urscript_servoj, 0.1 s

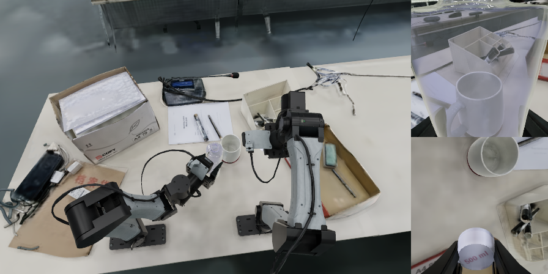R joints -10 65 81 -90 -12 -99, 197 -232 257, 30 15 -94, 95 -2 30, 28. L joints -63 81 13 62 -18 1, 211 -65 155, 71 -70 -10, -71 -71 -4, 58. Camera -136 -23 942, 49 -3 -87, -10 -100 -2
servoj([-0.1826, 1.1371, 1.4121, -1.5670, -0.2023, -1.7248]) # right
rq_move(181) # right
servoj([-1.0960, 1.4166, 0.2293, 1.0809, -0.3116, 0.0088]) # left
rq_move(106) # left

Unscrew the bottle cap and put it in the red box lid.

servoj([-0.3364, 1.1291, 1.3248, -1.5374, -0.2016, -1.7591]) # right
rq_move(255) # right
servoj([-1.2491, 1.5252, 0.3758, 1.0613, -0.5288, -0.0580]) # left
rq_move(210) # left
